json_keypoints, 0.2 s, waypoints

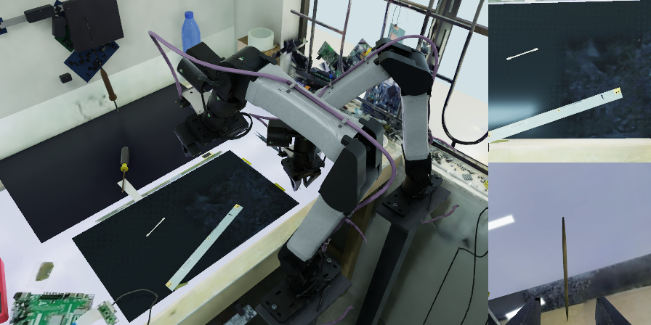R 228 -17 13, -1 0 -100, -30 -95 0, 30. L 272 262 295, 45 1 -89, -1 -100 -1, 90. Camera -308 659 870, 56 -49 -67, -66 -75 0
{"right": {"points": [228.8, -17.6, 133.0, 235.3, 6.6, 13.1, 220.2, -40.9, 13.0]}, "left": {"points": [217.3, 261.1, 402.1, 271.1, 207.0, 294.5, 272.0, 316.6, 295.6]}}

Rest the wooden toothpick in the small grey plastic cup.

{"right": {"points": [228.8, -18.9, 134.1, 232.2, -9.0, 14.1, 226.2, -28.1, 14.0]}}
